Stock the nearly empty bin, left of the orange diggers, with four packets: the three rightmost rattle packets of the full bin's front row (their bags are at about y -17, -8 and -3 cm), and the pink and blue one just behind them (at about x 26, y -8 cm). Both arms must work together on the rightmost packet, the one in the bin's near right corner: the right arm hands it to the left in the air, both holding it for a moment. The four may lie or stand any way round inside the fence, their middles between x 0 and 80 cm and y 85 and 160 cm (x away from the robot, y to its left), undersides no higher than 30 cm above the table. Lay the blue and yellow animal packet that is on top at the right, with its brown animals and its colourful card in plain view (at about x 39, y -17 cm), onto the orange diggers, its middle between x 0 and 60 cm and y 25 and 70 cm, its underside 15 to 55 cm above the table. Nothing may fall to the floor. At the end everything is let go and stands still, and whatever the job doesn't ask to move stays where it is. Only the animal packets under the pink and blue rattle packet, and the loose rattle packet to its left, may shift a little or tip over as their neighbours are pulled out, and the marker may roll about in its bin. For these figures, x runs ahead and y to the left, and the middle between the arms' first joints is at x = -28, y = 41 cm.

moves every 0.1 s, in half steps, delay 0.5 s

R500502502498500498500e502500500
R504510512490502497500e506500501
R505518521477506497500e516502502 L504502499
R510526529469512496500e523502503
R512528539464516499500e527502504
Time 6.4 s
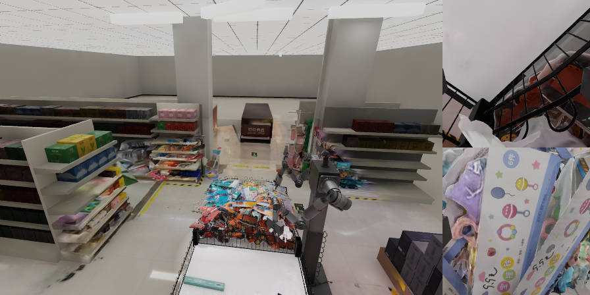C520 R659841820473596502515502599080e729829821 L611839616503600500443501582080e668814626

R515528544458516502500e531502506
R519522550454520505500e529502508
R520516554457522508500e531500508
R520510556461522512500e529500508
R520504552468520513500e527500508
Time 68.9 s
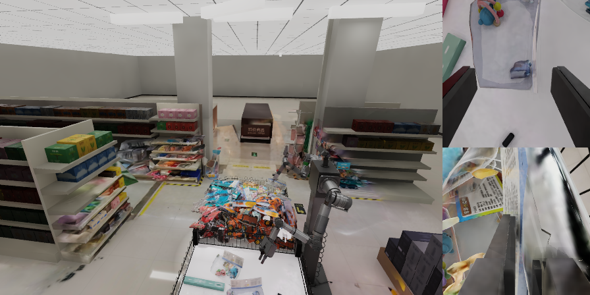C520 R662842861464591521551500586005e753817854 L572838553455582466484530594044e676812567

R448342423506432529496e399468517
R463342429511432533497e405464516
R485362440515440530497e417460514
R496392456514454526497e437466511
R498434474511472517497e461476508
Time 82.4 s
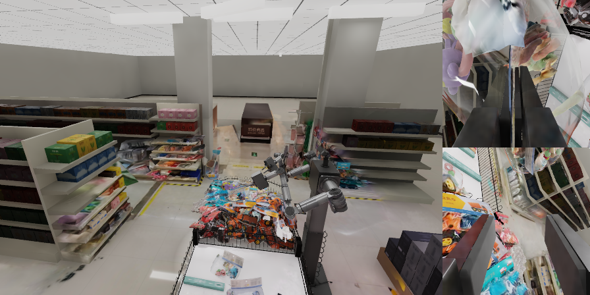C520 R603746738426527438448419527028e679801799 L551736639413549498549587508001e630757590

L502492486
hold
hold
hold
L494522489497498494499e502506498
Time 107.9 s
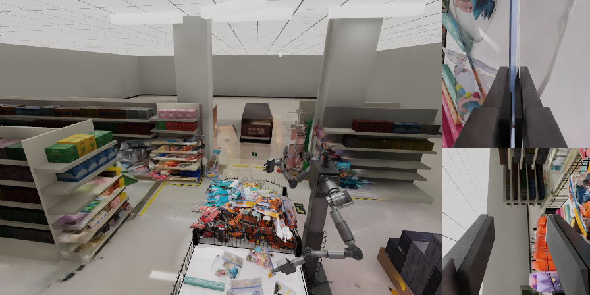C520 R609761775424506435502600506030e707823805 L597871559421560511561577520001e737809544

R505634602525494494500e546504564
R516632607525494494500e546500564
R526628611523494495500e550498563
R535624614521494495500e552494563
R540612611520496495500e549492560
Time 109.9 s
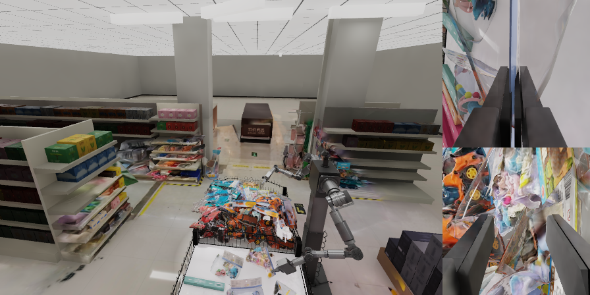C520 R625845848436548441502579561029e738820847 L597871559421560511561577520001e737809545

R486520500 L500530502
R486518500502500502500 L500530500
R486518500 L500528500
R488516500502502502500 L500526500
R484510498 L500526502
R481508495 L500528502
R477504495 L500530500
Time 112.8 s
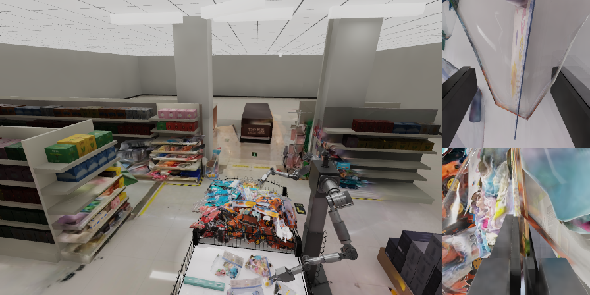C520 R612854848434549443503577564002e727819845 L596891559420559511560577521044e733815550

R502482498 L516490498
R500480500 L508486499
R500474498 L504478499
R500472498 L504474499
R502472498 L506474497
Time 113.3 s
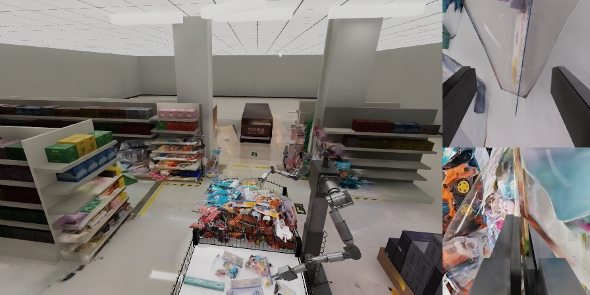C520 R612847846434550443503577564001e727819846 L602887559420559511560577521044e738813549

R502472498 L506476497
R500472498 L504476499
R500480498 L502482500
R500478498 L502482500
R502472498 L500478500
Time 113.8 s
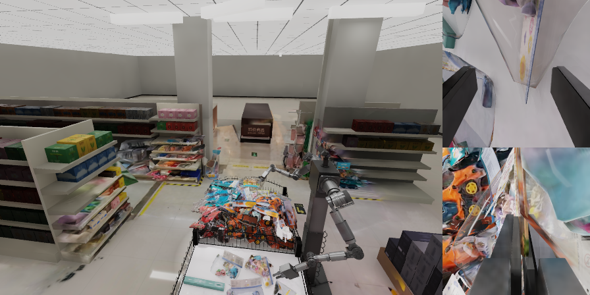C520 R613841845435550443503577564001e728818846 L603882558420559511560577521044e741811548

R500472498 L500474500
R500472498 L500474500
R499470496 L500474500
R500470498 L500474500
R500480500 L500482500
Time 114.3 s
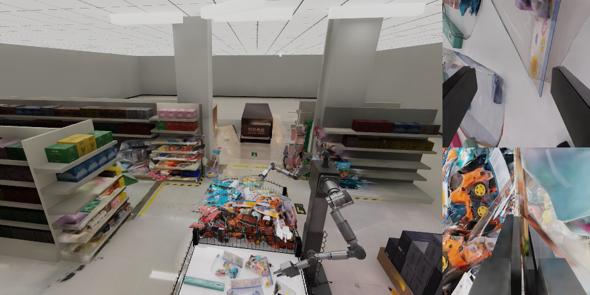C520 R613834845435550443503577564001e727818848 L604876558420559511560577521044e743809546

R502480498 L500482500
R501474496 L500476500
R500470498 L500472500
R500470498 L500474500
R500470498 L500474500
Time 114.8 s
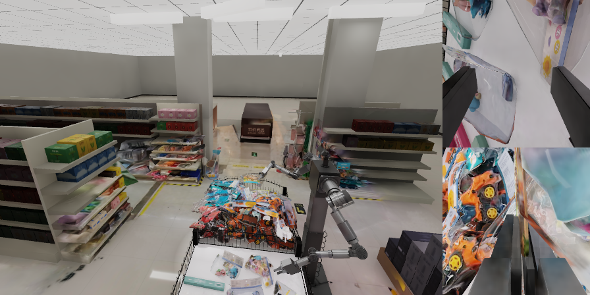C520 R613828844435550443503577564001e726816849 L604870558420559511560577521044e744807544

R500472498 L500474500
R500480498 L500482500
R500490500 L500492500
Le497492492
Le497494492
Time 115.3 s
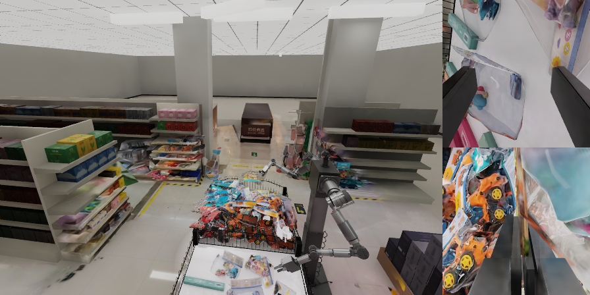C520 R613820843435550443503577564001e725815850 L604862558420559511560577521044e745805542

hold
hold
hold
R497494492504498499500e496498499
R489480469512498496500e479494497
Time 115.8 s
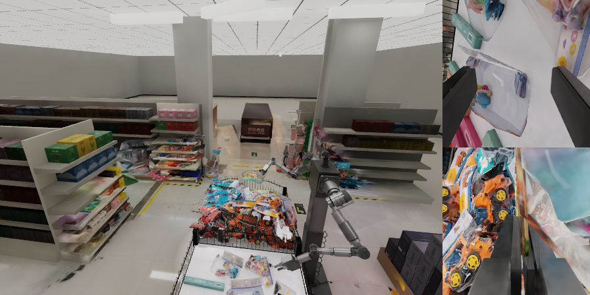C520 R613818843435550443503577564001e724815851 L604861558420559511560577522044e745803541

R479458442519500493500e461490494
R473438425527502494500e444482492
R472422421534506499500e436476493
R475408425535512505500e432472492
R478404434534516511500e434468491
R484404444529518516500e440468493
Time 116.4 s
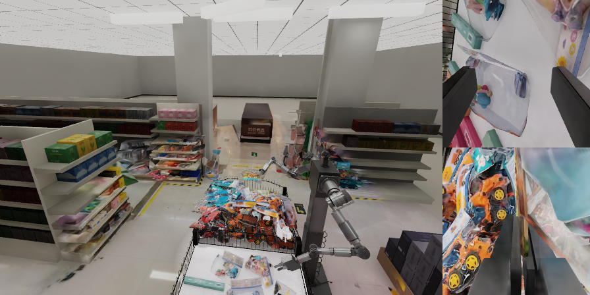C520 R611812835437559449507570572001e718812850 L604861558420559511560577521044e745803540

R492420457520516515500e455472494
R498452474512508510500e473484498
R499480490505502505500e490494499
R500494498
R500500498
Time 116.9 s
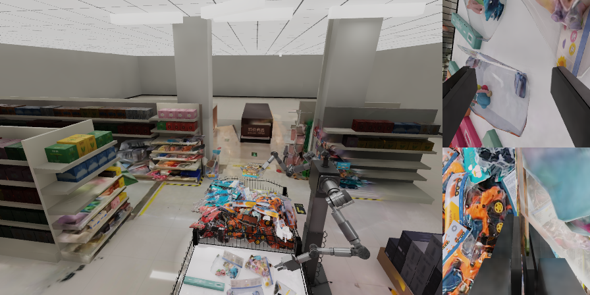C520 R606792820429566475515549586001e706807849 L604861558420559511560577521044e745803540

hold
hold
R497500490498500500500e495502495
R491496463492502499500e482504476
R481492424482504499500e465506451
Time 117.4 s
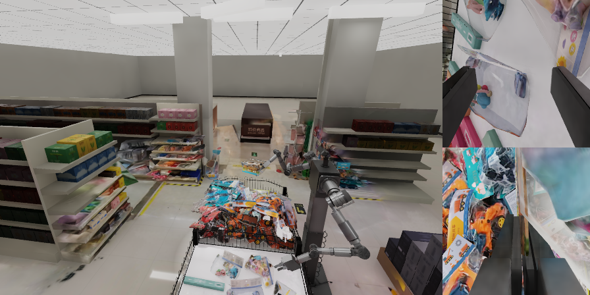C520 R605786816426564481516545588001e699804846 L604861558420559511560577521044e745803540

R475486386475504498500e449506425
R475480354471504494500e438502404
R479468327467504495500e435496386
R488454308465504495500e437488370
R503446297465502493500e441482361
R517438295465500493500e451474360
R529434300467500493500e463470360
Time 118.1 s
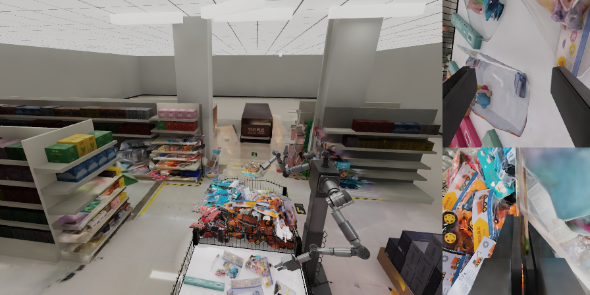C520 R601784795426562474523559577001e691804832 L604861558420559511560577521044e745803540

R542434316471500492500e475466368
R549438339475500494500e485466385
R549446367479498495500e494470404
R540458401485498496500e500476429
R526474442492500499500e500484458
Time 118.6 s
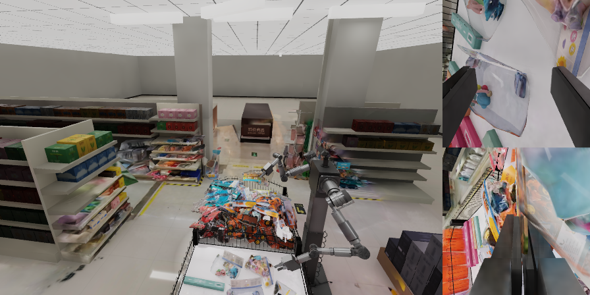C520 R601770746429557459533579552001e678800801 L604861558420559511560577521044e745803540

R511488476e502494484
R503498493
hold
hold
hold
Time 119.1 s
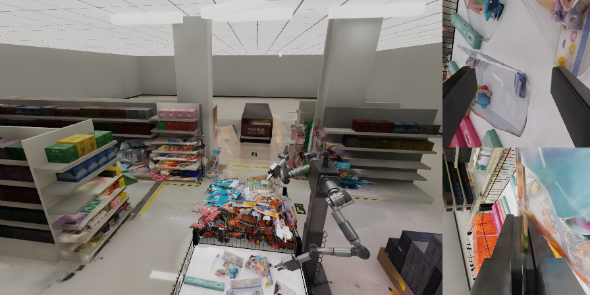C520 R612758716431552450537585538001e675794779 L604861558420559511560577521044e745803540

R500512500
R500524500
R500530500
R500532500e507520523
R500532500e506520527
R499532504
R501530504
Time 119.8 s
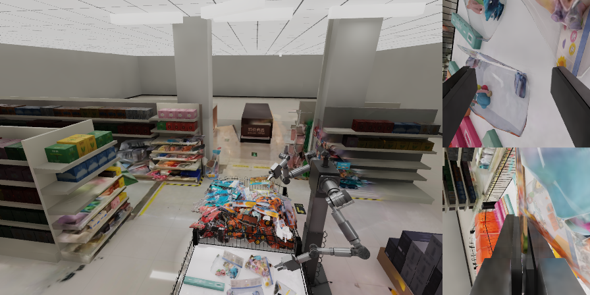C520 R612760715431552449536585538001e676795778 L604861558420559511560577521044e745803540

R500520502
R500514500
R500512498
R500508500e498502516
Re494498515
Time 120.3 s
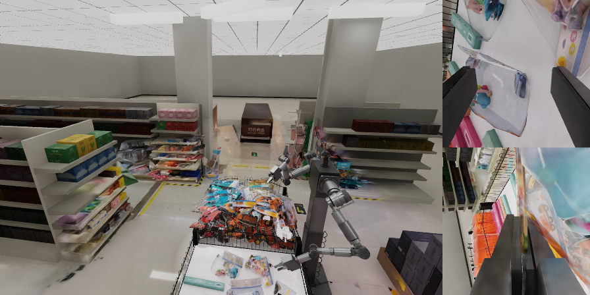C520 R612767715431552450536585538001e679799782 L604861558420559511560577521044e745803540

R498502502500500500540
R500502500500500500540
R500500500500500500528
R500500500500500500506
hold
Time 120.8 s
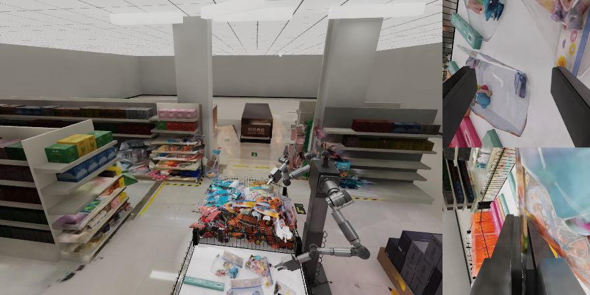C520 R612770715431552450537585538001e680802783 L604861558420559511560577521044e745803540

hold
hold
hold
R509492507
R518486512
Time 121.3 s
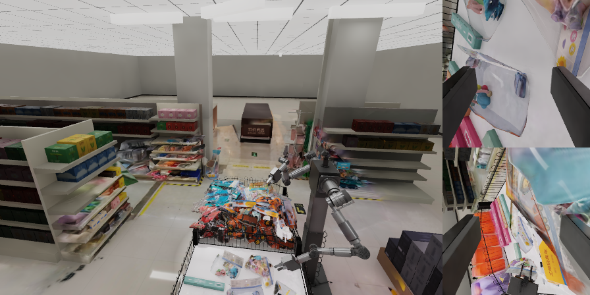C520 R612770715431552450536585538045e680801784 L604861558420559511560577521044e745803540

R518484514
R516484514
R518482514
R516486512
R511482508
R509476507
R509472507
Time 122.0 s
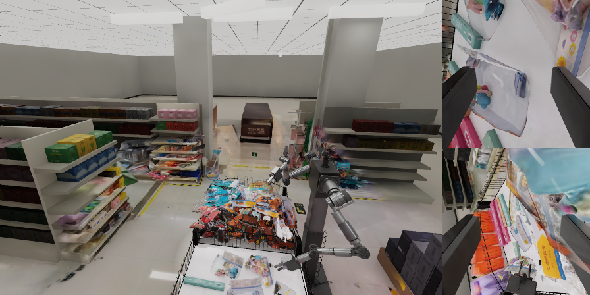C520 R616767718431552450536585538045e679800784 L604861558420559511560577521044e745803540

R509472507
R509472507
R509476505
R507476505
R507472505
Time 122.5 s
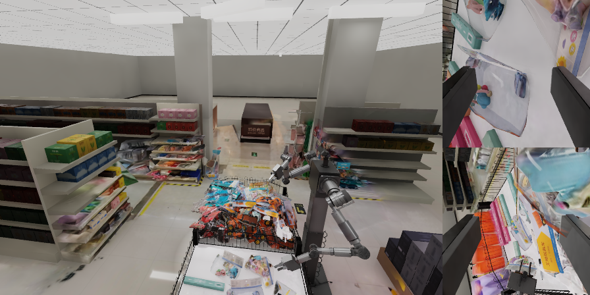C520 R619762720431552450537585539045e676797784 L604861558420559511560577521044e745803540

R509470505
R509472505
R509472505
R507476505
R502486502
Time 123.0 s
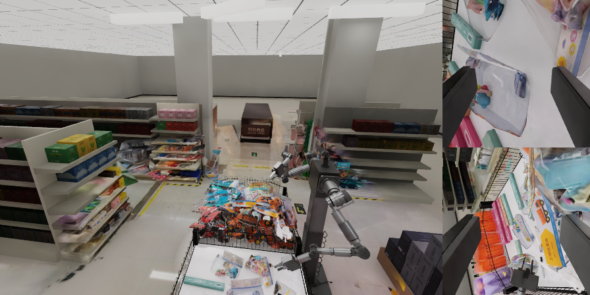C520 R621756722431552450537585538045e673792783 L604861558420559511560577521044e745803540

R500494500
hold
hold
hold
hold
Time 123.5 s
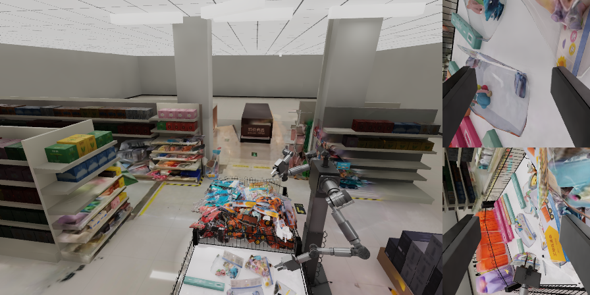C520 R623750723431552450536585538045e670787782 L604861558420559511560577521044e745803540

hold
hold
hold
hold
hold
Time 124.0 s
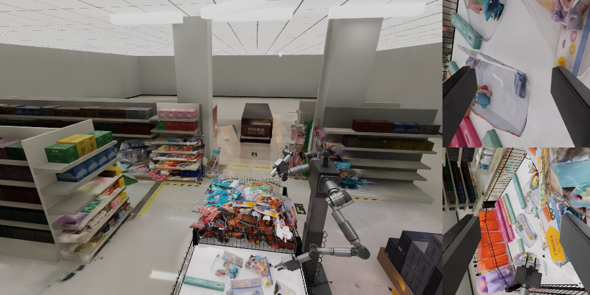C520 R623750723431552450536585538045e670786782 L604861558420559511560577521044e745803540

hold
hold
hold
hold
hold
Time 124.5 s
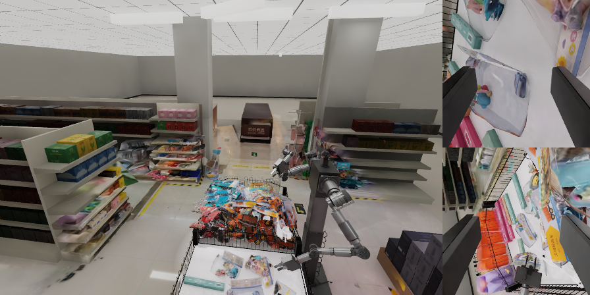C520 R623750723431552450536585538045e670786782 L604861558420559511560577521044e745803540

done
